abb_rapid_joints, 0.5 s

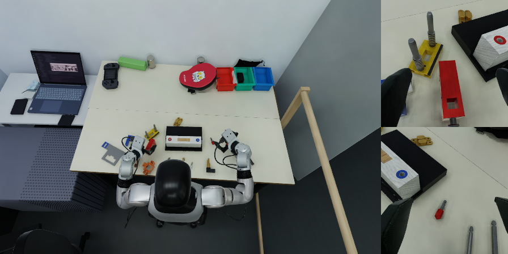R joints -12 -50 -10 -14 21 44 53, 331 -202 137, 67 54 -51, 68 -72 14, 82. L joints -1 30 15 -40 -20 67 -32, 296 174 102, 80 -37 -47, -40 -91 4, 82. Camera -155 -40 1126, 48 0 -88, 3 -100 2
T_ROB_R: MoveAbsJ [-11.6,-50.4,-10.5,-13.9,20.8,43.9,53.0], vmax, fine, tool0;
T_ROB_R: g_MoveTo 81.8;
T_ROB_L: MoveAbsJ [-0.6,30.0,15.0,-40.0,-19.9,66.9,-32.0], vmax, fine, tool0;
T_ROB_L: g_MoveTo 81.8;

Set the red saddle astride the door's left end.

T_ROB_L: MoveAbsJ [4.9,26.8,12.7,-42.6,-16.7,64.7,-27.7], vmax, fine, tool0;
